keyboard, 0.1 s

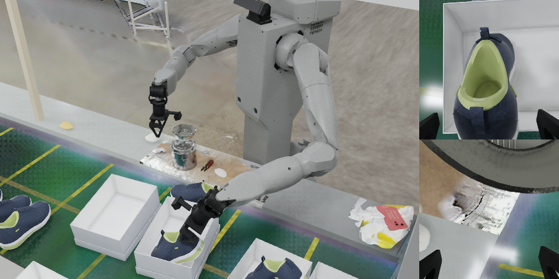R -236 1180 1804, -2 100 -3, -16 -4 -99, 89. L -78 1160 1131, -48 86 19, 36 -1 93, 89. Camera 1351, 0 56 83, 100 0 0

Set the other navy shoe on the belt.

R> x1 L> a2 f9 w1
